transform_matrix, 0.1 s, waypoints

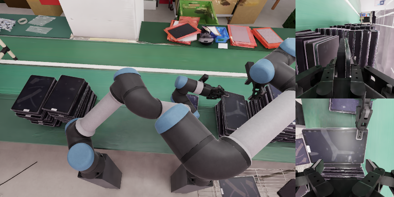R 330 -497 359, 6 0 -100, 100 -5 6, 85. L 394 -445 213, -11 -96 -25, -7 -24 97, 21. Camera -173 -18 1025, 54 3 -84, 6 -100 1
right matrix: 0.049 0.997 0.060 0.330 0.999 -0.049 0.003 -0.497 0.006 0.060 -0.998 0.359; gripper: 0.085
left matrix: 0.991 -0.068 -0.113 0.394 -0.127 -0.245 -0.961 -0.445 0.038 0.967 -0.251 0.213; gripper: 0.021

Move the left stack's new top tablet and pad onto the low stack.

right matrix: 0.044 0.997 0.060 0.330 0.999 -0.044 0.004 -0.497 0.006 0.060 -0.998 0.359
left matrix: 0.991 -0.072 -0.113 0.398 -0.127 -0.248 -0.960 -0.451 0.041 0.966 -0.255 0.198; gripper: 0.000
